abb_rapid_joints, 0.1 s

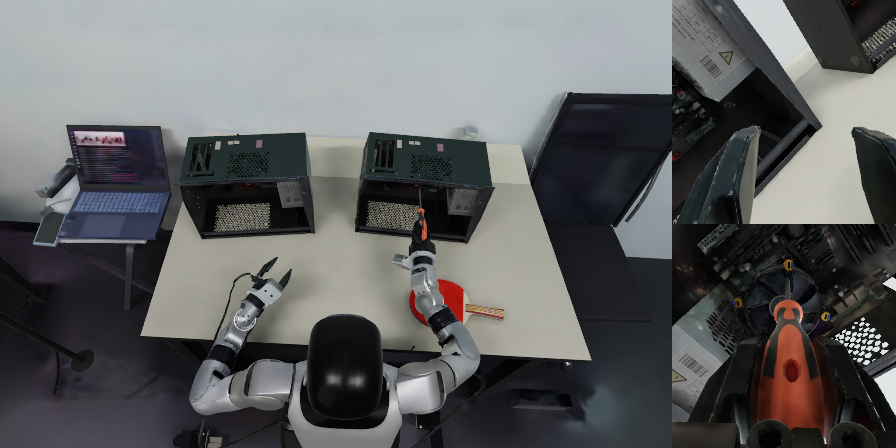R joints -42 -45 37 9 -86 23 21, 448 -193 170, 100 -3 -1, 3 76 65, 22. L joints -1 52 -10 -3 -14 -21 -6, 327 176 123, 88 -47 0, -39 -73 -57, 44. Camera -165 13 1047, 57 2 -82, 6 -100 1
T_ROB_R: MoveAbsJ [-41.7,-44.8,37.1,9.2,-85.7,23.3,20.7], vmax, fine, tool0;
T_ROB_R: g_MoveTo 22.3;
T_ROB_L: MoveAbsJ [-1.0,52.5,-9.8,-3.3,-14.3,-21.3,-6.5], vmax, fine, tool0;
T_ROB_L: g_MoveTo 44.4;

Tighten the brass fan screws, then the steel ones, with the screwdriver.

T_ROB_R: MoveAbsJ [-43.2,-43.3,37.6,11.8,-85.5,22.6,19.8], vmax, fine, tool0;
T_ROB_R: g_MoveTo 0.0;
T_ROB_L: g_MoveTo 45.4;
